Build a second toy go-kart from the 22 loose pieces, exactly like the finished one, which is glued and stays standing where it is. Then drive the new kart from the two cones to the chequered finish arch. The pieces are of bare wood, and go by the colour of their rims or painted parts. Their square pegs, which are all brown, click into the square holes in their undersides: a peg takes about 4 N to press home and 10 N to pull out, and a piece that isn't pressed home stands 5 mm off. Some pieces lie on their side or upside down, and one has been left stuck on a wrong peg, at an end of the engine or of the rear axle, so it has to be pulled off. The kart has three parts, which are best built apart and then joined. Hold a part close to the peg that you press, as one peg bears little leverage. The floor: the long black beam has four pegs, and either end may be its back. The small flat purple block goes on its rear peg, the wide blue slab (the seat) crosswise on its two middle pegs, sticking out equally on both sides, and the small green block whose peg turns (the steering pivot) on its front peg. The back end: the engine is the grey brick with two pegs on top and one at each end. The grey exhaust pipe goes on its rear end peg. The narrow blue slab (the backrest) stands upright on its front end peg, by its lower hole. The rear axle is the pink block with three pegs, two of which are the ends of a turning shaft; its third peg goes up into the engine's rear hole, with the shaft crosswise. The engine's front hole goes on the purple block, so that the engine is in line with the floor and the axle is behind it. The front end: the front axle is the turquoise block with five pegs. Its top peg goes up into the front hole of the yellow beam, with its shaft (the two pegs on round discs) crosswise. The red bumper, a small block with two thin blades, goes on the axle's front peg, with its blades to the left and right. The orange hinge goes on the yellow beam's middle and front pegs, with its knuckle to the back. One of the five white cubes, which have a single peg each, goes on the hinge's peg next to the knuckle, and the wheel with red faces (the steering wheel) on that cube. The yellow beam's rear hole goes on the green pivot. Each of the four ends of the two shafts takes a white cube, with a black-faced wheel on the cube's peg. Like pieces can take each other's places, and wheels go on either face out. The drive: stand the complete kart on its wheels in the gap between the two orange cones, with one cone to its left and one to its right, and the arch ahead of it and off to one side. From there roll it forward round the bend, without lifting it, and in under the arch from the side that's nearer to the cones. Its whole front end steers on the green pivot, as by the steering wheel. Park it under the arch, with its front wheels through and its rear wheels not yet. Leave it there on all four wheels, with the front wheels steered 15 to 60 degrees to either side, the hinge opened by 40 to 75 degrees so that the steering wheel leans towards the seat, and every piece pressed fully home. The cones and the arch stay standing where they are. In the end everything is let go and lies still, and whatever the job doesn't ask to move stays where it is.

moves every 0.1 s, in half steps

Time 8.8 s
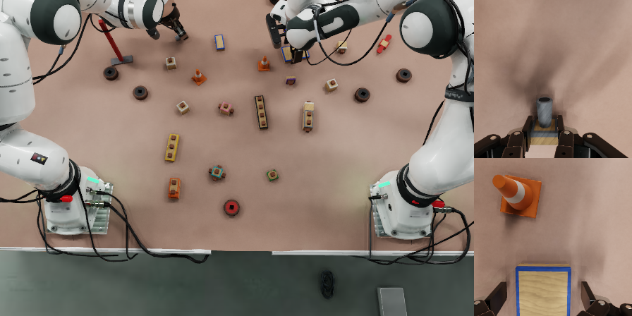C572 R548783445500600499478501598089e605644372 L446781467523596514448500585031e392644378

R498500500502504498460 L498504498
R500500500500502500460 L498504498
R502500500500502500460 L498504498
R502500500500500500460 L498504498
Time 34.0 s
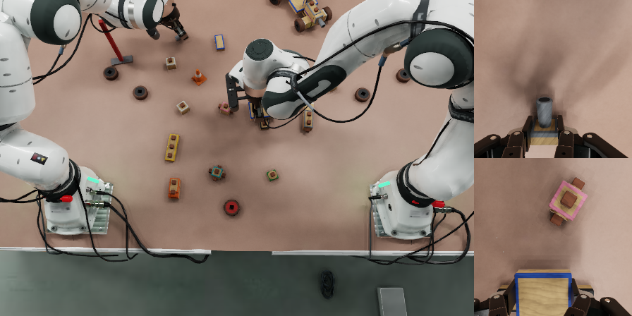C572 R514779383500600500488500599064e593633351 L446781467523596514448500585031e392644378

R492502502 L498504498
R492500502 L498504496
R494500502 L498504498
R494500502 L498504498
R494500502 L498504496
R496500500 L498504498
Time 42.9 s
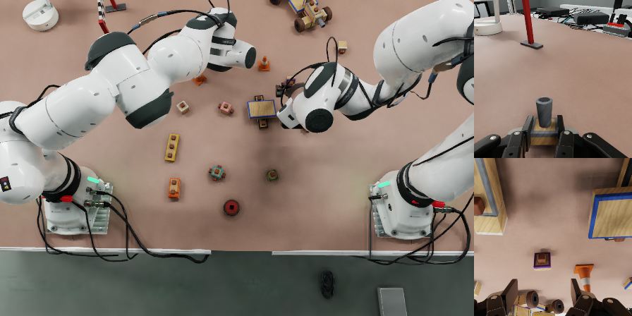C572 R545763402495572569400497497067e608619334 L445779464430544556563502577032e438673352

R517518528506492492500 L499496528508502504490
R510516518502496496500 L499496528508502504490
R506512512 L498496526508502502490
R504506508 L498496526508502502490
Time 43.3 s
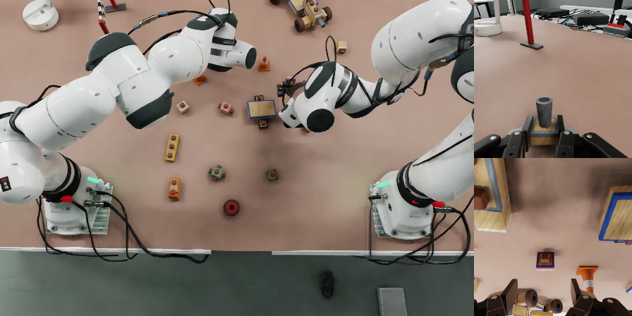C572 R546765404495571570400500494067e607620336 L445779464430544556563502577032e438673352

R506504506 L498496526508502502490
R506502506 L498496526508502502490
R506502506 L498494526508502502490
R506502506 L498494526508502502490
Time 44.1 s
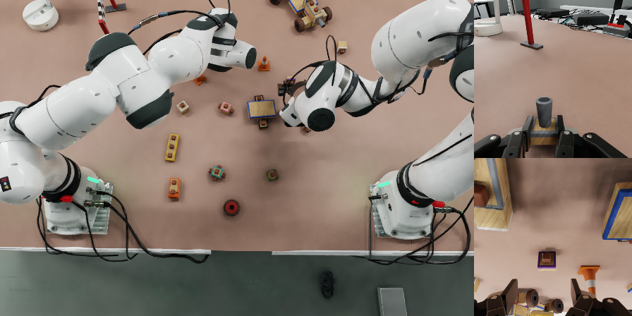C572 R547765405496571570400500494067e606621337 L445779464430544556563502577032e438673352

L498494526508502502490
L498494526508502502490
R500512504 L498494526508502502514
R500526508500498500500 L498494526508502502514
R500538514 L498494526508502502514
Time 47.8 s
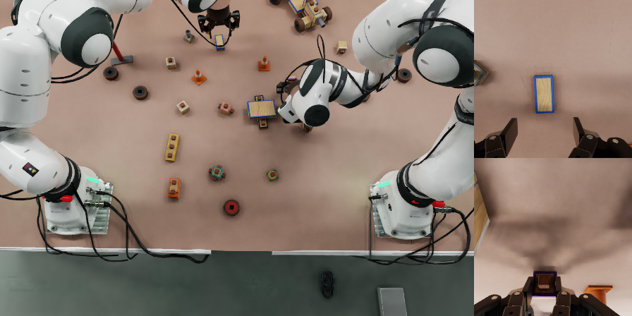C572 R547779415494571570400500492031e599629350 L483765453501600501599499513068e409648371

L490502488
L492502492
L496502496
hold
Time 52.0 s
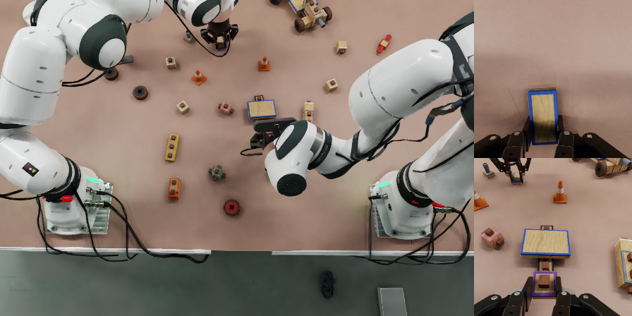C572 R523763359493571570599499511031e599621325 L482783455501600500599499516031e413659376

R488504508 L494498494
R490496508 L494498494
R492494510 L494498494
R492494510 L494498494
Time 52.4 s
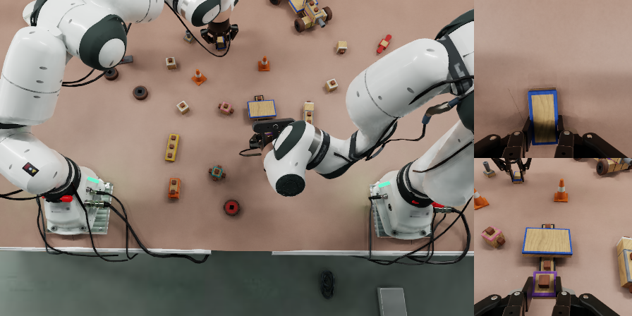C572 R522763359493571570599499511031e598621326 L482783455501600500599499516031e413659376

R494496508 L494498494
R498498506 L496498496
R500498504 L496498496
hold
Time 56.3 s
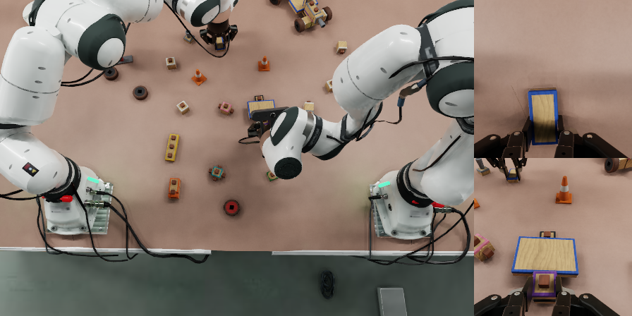C572 R521772372491571570599500513031e592626335 L481783454500600500599500516032e412658375

R498502502
hold
R498504500
R498504498
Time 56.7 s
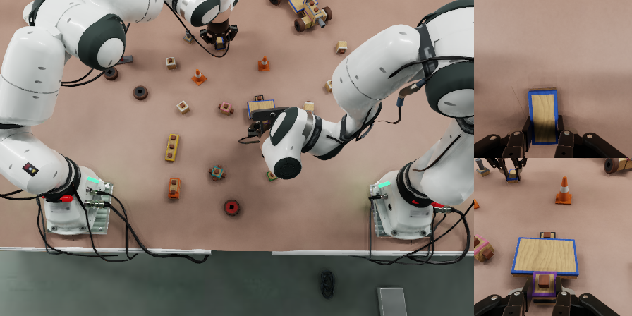C572 R521772372491571570599500512031e592626335 L481783454500600500599500516032e412658375

R498504498
hold
hold
R498502498
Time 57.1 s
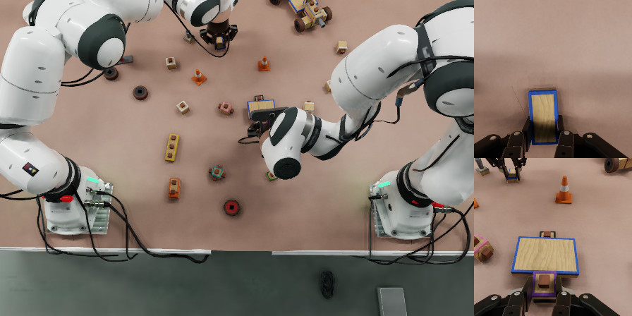C572 R520773372491571570599500512031e592627336 L481783454500600500599500516032e412658375

hold
R500502498
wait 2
R500502498
hold
R500502500
hold
R500502500
R500504500
hold
R500504500
R500506500
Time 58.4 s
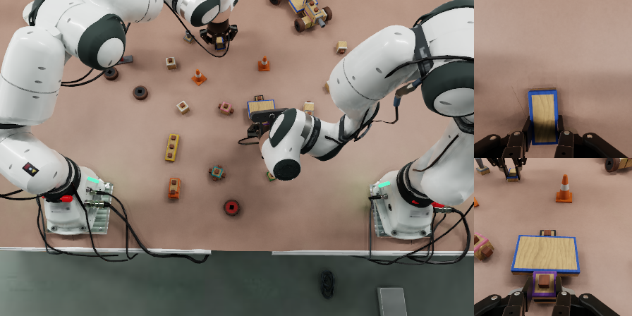C572 R520774372491570570599500512031e591627336 L481783454500600500599500516032e412658375

R500506500
R500508500
R500506500
hold
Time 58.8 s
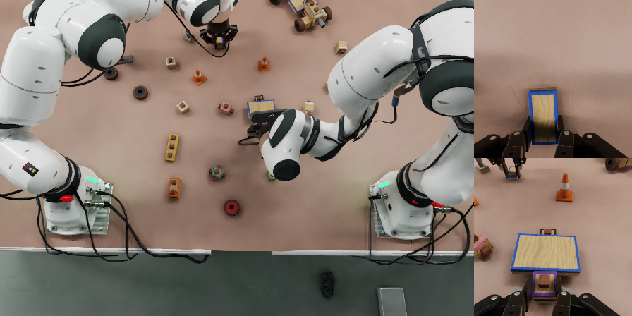C572 R520774372491570570599500512031e590628336 L481783454500600500599500516032e412658375

hold
hold
R502504500
R502510500
R502514500
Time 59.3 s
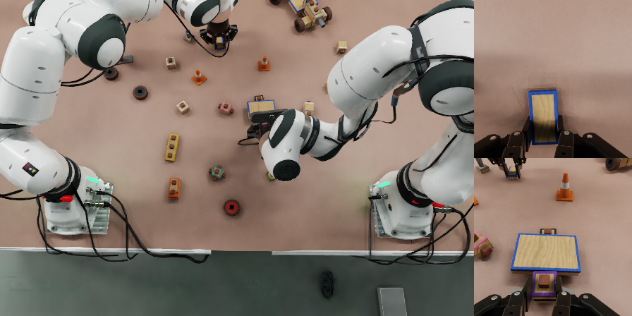C572 R520775372491570571599500512031e590628337 L481783454500600500599500516032e412658375

R502518500
R502522500
R502526500
R502524500
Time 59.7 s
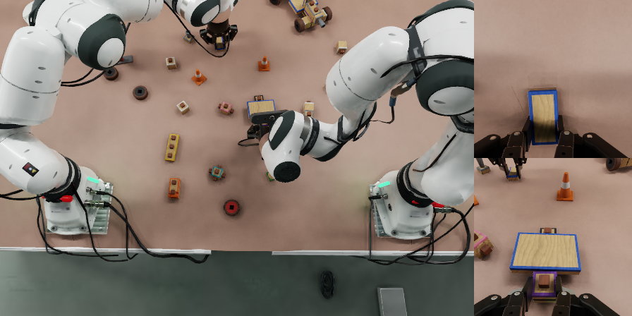C572 R520776372491570571599500513031e589629337 L481783454500600500599500516032e412658375

R502522500
R502518500
R502518500
R502518500
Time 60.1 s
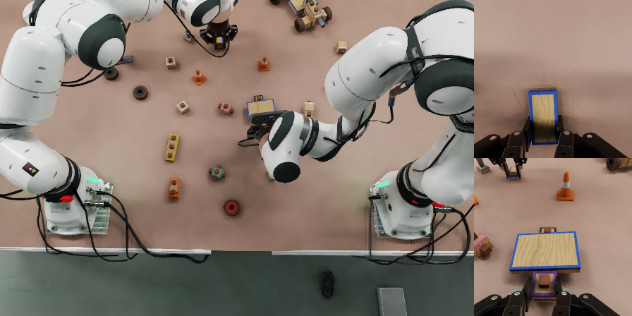C572 R520776372491569571599500513031e589629337 L482783454500600500599500516031e412658375

R502518500
R502518500
R502518500
R502512500
R502504500
R502502500
R502498500
R502498500498500498514
R504498500498500498514
R504500498498500498514
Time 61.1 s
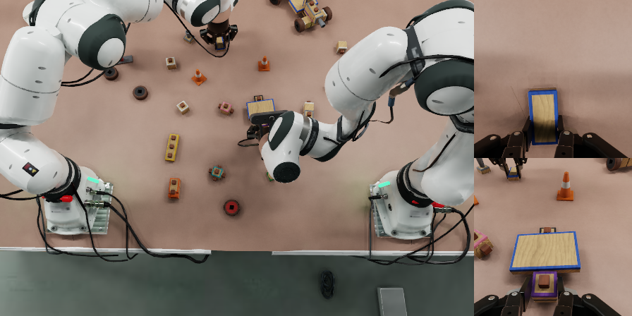C572 R520776372491569571599500513040e589629337 L482783454500600500599500516031e412658375

R504500498498500498509
R504500498
R504500498
R504500498
R504500498
R504500498
R504498500
hold
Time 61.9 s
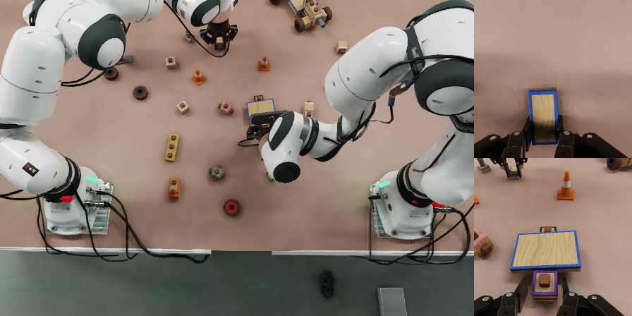C572 R520776372490570571599500513044e589629337 L482783454500600500599500516031e412658375

R504498502
R504498502
R504484490
R504472478
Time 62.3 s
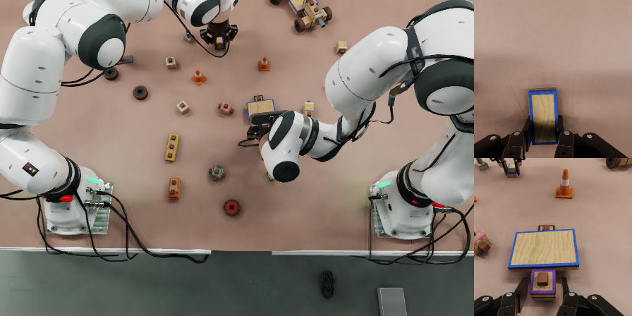C572 R521776372492571570599499512044e589629337 L482783454500600500599500516031e412658375

R503454464498500500500
R505440452496498502500
R507436468488498500500
R512438488484498500500
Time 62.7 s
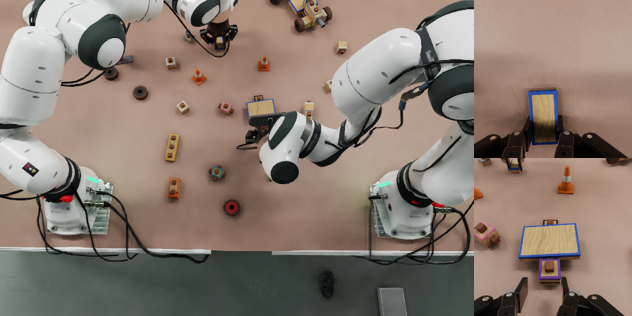C572 R519771365492575566599499512044e593625334 L482783454500600500599500516031e412658375

R510450520470498499500
R511462544456500497500
R511472556450500495500
R509480560450500495500
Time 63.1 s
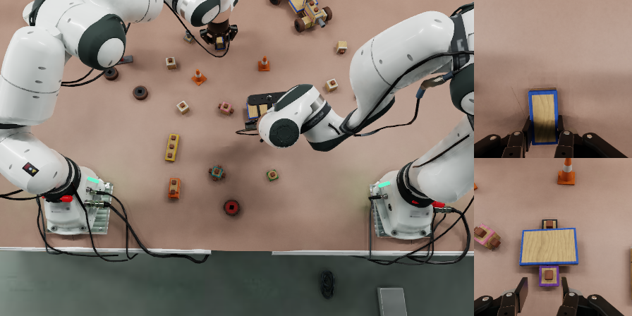C572 R520766370495589546599500512044e601621333 L482783454500600500599500516031e412658375

R503486552452500495500
R499490542454500495500
R495492536454500495460
R491494532454498495460
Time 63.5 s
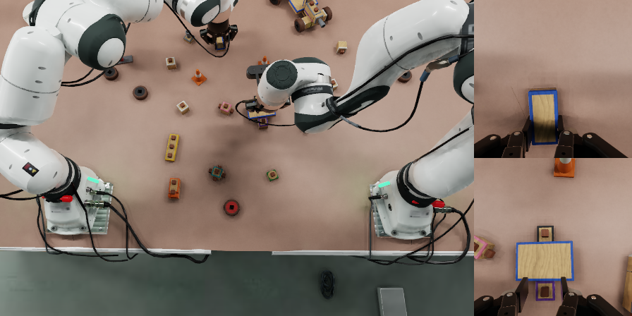C572 R520763379497598522599501512035e605621337 L482783454500600500599500516031e412658375

R491502532458498495460
R489512532462500493473
R488532520470500493490
R486550508474500494500
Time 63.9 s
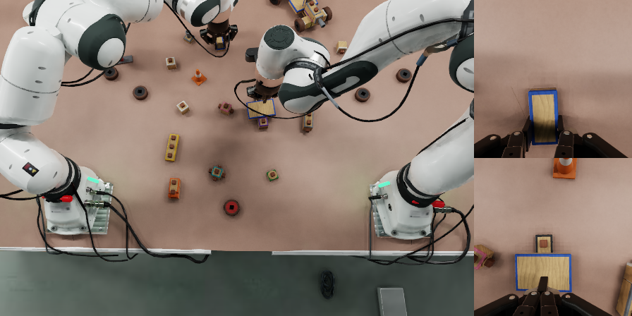C572 R520762385498600507599501512000e606623343 L482783454500600500599500516031e412658375

R488554494482500494500
R492552486486500496500
R496542488490500496500
R498532492494498496500
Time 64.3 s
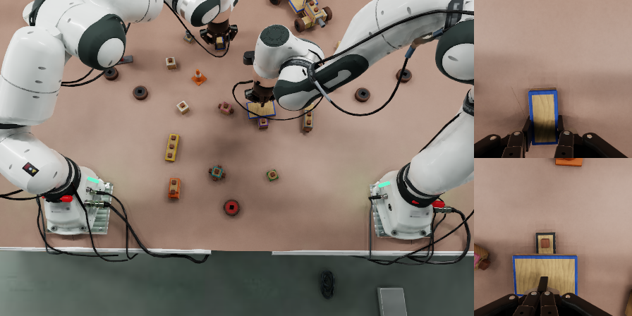C572 R519768385498600500599502511000e604627349 L482783454500600500599500516031e412658375

R498526496
R498524498
R498524498
R498526498
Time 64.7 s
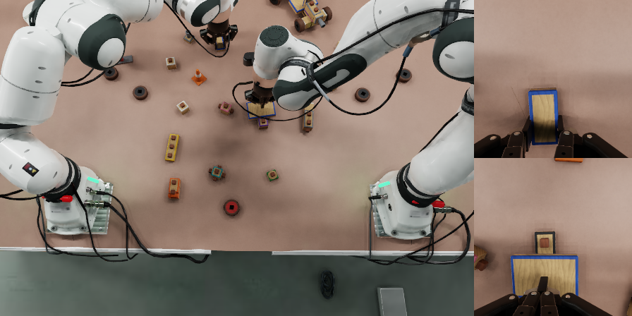C572 R519769384499600499599502511000e603628351 L482783454500600500599500516031e412658375

R498524498
R498524500
R498524500
R498522500
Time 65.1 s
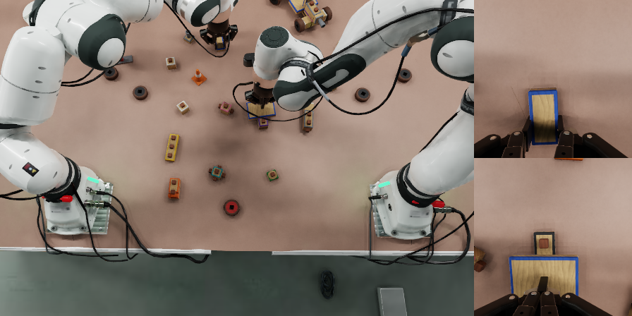C572 R519771384498600499599502511000e603628351 L482783454500600500599500516031e412658375

R498522498
R496522498
R496522498
R496522498
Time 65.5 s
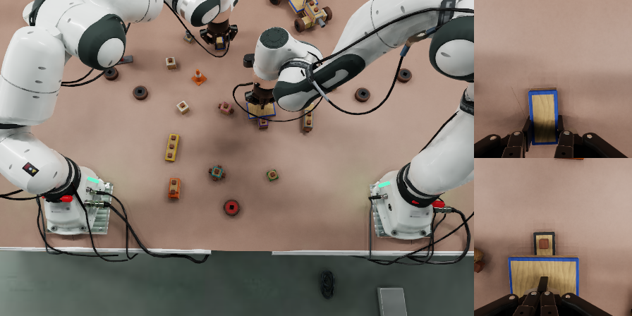C572 R519772384498600499599502511000e603629352 L482783454500600500599500516031e412658375

R498520498
R498518498
R498516498
R498516498
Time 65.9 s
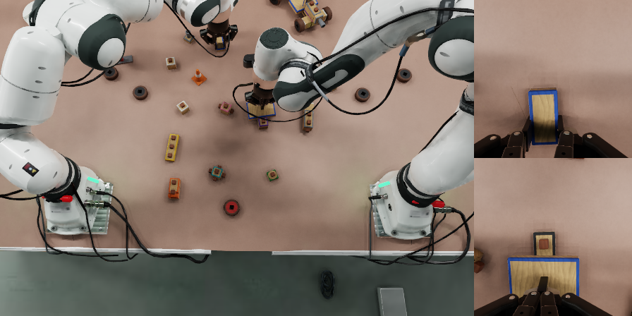C572 R519772384498600499599502512000e603629352 L482783454500600500599500516031e412658375

R498516498
R498514498
R498510498
R498506500
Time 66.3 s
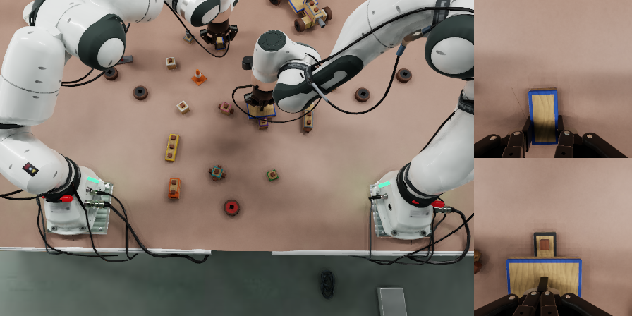C572 R519774384499600499599501513000e602630353 L482783454500600500599500516031e412658375

hold
hold
hold
hold
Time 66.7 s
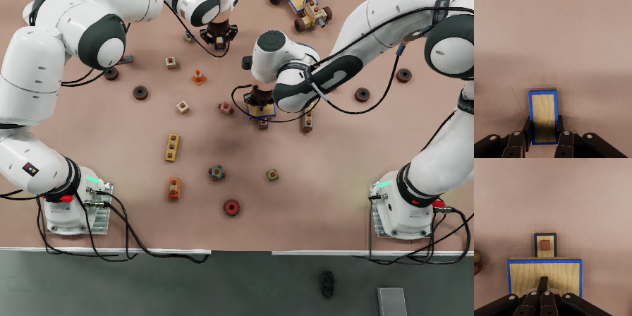C572 R518774384500600499599501512000e602630354 L482783454500600500599500516031e412658375

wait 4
R502506498
R502510498
R502516498
R502520498
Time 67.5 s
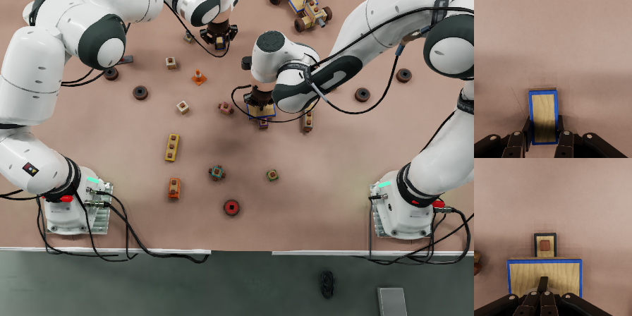C572 R518774384500600500599500512000e601630354 L482783454500600500599500516031e412658375

R502524498
R502528498
R502528498
R500500500500500500500
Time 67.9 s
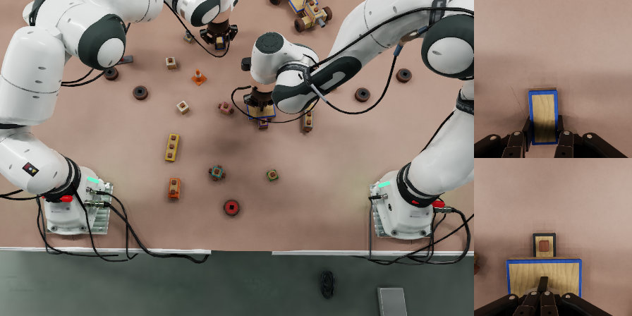C572 R519775384501600500599499512000e601631354 L482783454500600500599500516031e412658375

hold
R500498500
hold
R500478500
R500458500
R504438484
R505420466500498502500
R517418418500492502540
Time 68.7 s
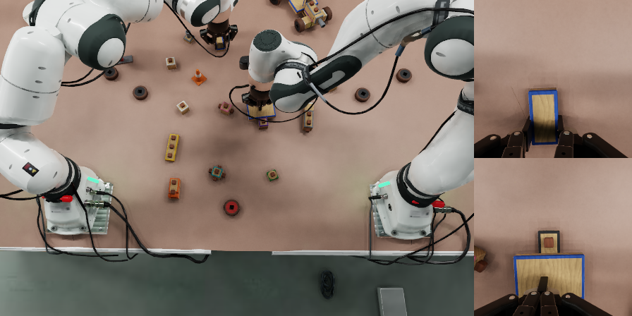C572 R517771382501600499599499512000e602629351 L482783454500600500599500516031e412658375

R532424379500486500540
R549436341502480500540
R561444325504478500540
R565448325506478500539
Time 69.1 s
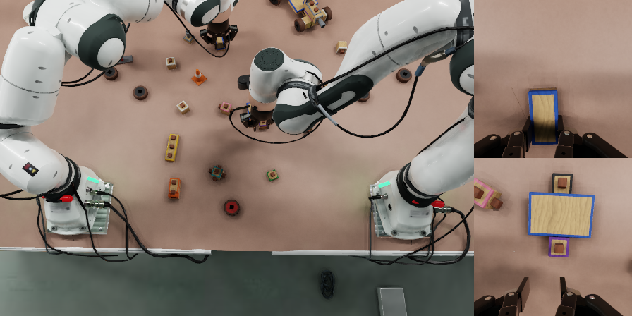C572 R518764358501600496598500520047e605622339 L482783454500600500599500516031e412658375

R563452333508478502526
R559456353510478504513
R554462369512480504500
R548472399512484504500
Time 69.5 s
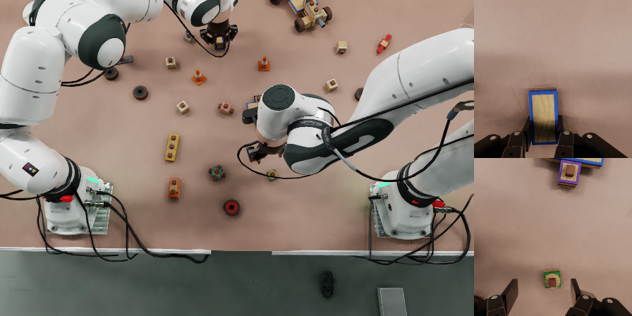C572 R523760331502600495595499530067e609616321 L482783454500600500599500516031e412658375

R543482419512488506500
R533506455510492506500
R526528482508494506500
R518536502506498504500
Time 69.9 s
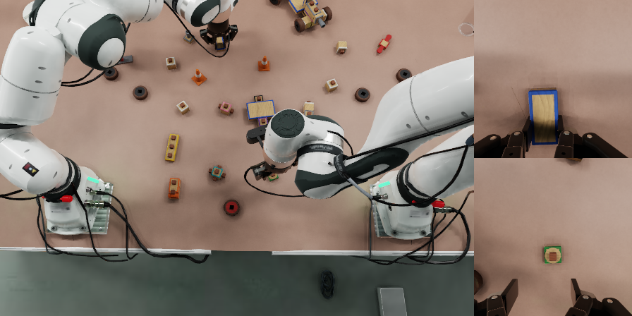C572 R526761321501600499593499535067e612615314 L482783454500600500599500516031e412658375

R512538512
R506528510
R502518506
R502508506
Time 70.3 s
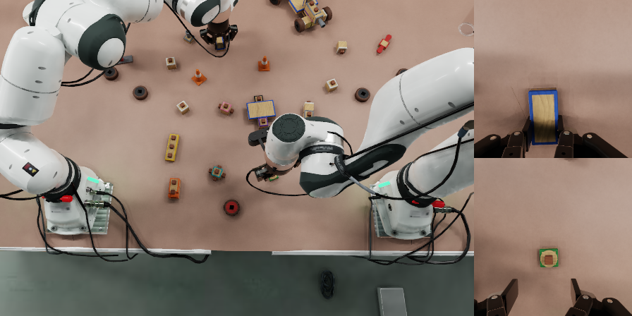C572 R528765321502600499593499536067e609616318 L482783454500600500599500516031e412658375

R502502508
R500498508
R502498508
R506500508
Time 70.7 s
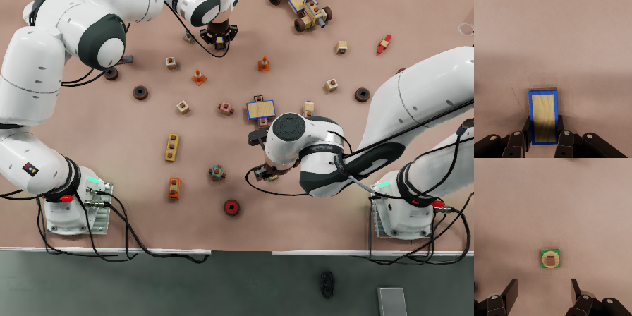C572 R527765322501600499594500535067e609616318 L482783454500600500599500516031e412658375

R506500506
R506498506
R504498506
R504496504
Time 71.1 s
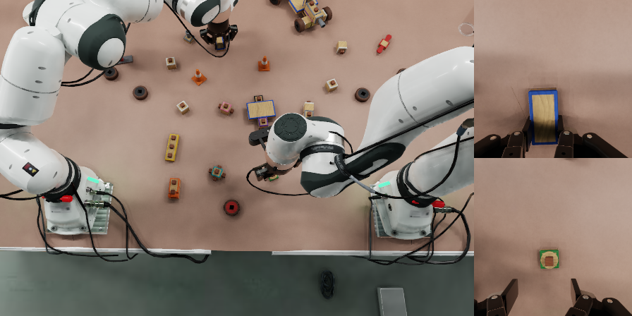C572 R527765322500600499594500535067e609616318 L482783454500600500599500516031e412658375

R502496504
R502496504
R502496504
R502496502
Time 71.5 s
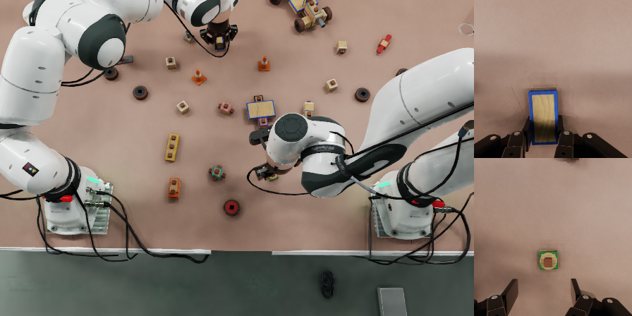C572 R528765323500600500594500535067e610616317 L482783454500600500599500516031e412658375

hold
hold
hold
hold
